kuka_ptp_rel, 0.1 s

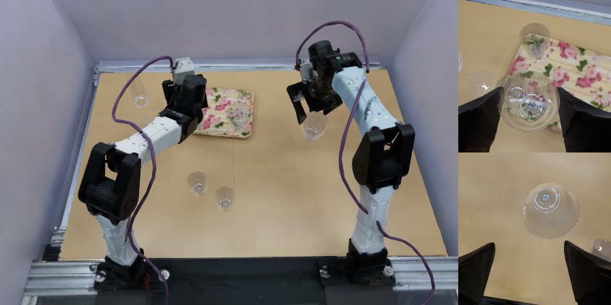R joints 11 119 115 -67 -2 -9, 434 -218 148, 29 9 -95, 35 -94 2, 82. L joints -26 106 76 2 -36 -16, 499 170 168, 89 23 -39, 24 -97 -3, 62. Camera -160 36 972, 49 0 -87, -2 -100 -1

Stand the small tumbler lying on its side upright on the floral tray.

R: PTP_REL {A1 -1.05, A2 0.57, A3 0.74, A4 -1.13, A5 0.01, A6 -0.53}
R: GRIP(83.2)
L: PTP_REL {A1 -0.07, A2 1.61, A3 2.27, A4 -0.74, A5 -0.46, A6 -0.25}
L: GRIP(51.2)
